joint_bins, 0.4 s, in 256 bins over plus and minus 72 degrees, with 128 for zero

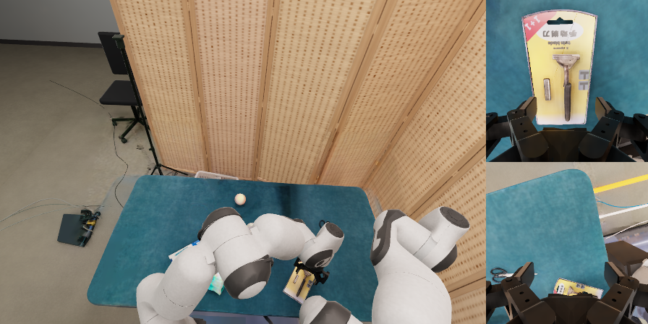R joints -43 -35 0 -152 0 117 13, 257 -495 304, 0 0 -100, -98 20 0, 85. L joints -55 29 -5 -115 -5 133 -73, 261 -242 66, -19 10 -98, -47 -88 0, 72. Camera -118 37 1154, 69 4 -73, 10 -99 4

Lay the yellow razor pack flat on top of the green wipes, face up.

128 128 128 128 128 128 128 254 128 133 128 127 128 133 128 72
